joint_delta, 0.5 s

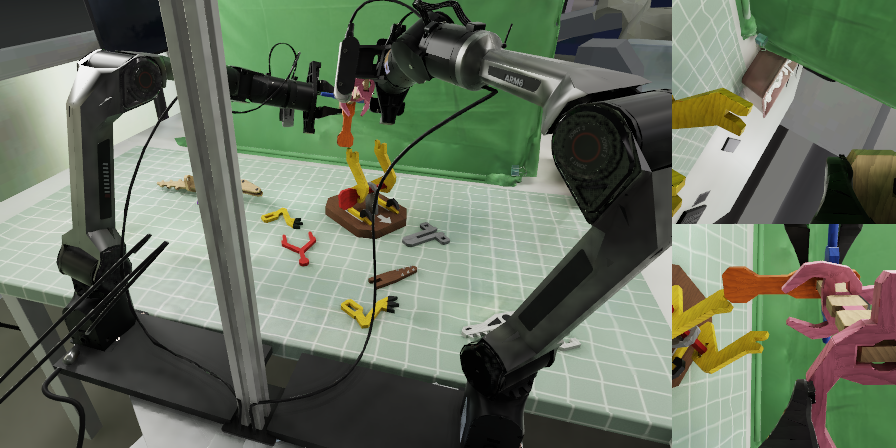R joints 44 74 -71 -33 33 -44, 334 -64 342, 82 38 -43, 46 3 89, 65. L joints -12 107 -84 -89 41 -13, 490 49 254, 58 -77 -27, 47 4 88, 24. Camera -390 -207 531, 81 25 -54, 29 -96 0

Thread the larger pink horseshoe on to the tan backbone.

R465507501593461409458 L504502496504505498476
